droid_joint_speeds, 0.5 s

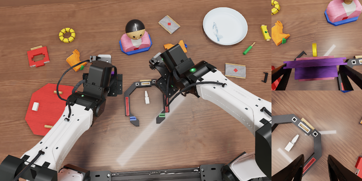R joints 30 96 62 -36 -4 -9, 320 -52 87, 32 22 -92, 63 -78 3, 40. L joints -21 79 41 -13 -11 -11, 342 153 104, 64 -6 -76, -10 -99 -1, 80. Camera 30 52 850, 33 0 -94, -6 -100 -2

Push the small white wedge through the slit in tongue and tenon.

[-0.14, 0.30, 0.25, -0.08, -0.30, -0.81, 0.56, 0.00, 0.00, 0.00, 0.00, 0.00, 0.00, 0.57]
